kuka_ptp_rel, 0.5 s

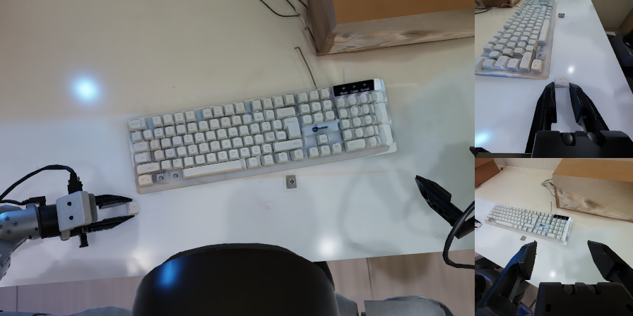R joints 20 -39 -69 -48 29 74 72, 170 -272 170, 73 35 -59, 40 -92 -6, 80. L joints -21 82 -72 23 -53 -54 -51, 160 187 10, 12 -86 -49, -99 -15 1, 21. Camera 105 7 689, 19 -1 -98, -7 -100 0

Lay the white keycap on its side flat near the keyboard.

R: PTP_REL {A1 0.27, A2 -1.23, A3 1.30, A4 0.15, A5 -0.31, A6 -0.91, A7 0.12}
R: GRIP(40.0)
L: PTP_REL {A1 -0.32, A2 0.18, A3 -0.14, A4 -0.53, A5 0.28, A6 0.30, A7 0.31}
L: GRIP(34.4)
